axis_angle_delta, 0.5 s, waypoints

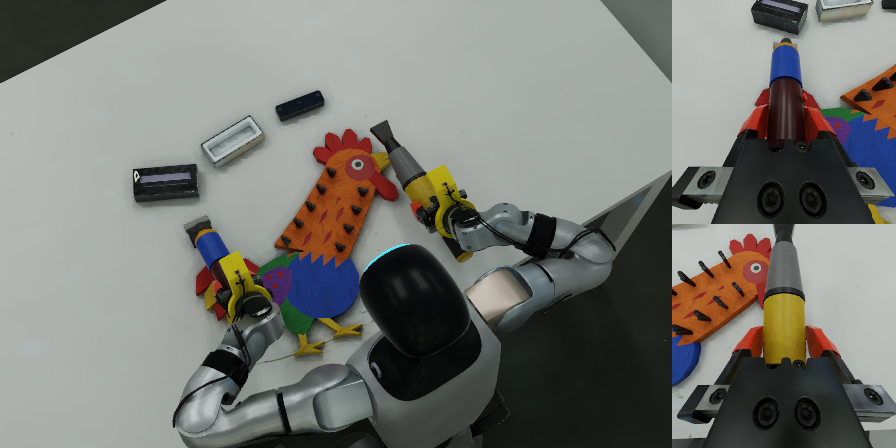R 246 -197 72, 71 -3 -70, -4 -100 0, 48. L 296 156 70, 75 -2 -67, -6 -100 -4, 40. Camera -291 317 1672, 33 -21 -92, -53 -85 0

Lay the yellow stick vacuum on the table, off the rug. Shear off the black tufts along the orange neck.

right position: 1.5 3.2 2.8; rotation: -0.04 0.07 1.00 25.7; gripper: 0.3
left position: -1.2 1.8 4.5; rotation: 0.08 0.30 -0.95 36.6; gripper: 0.0
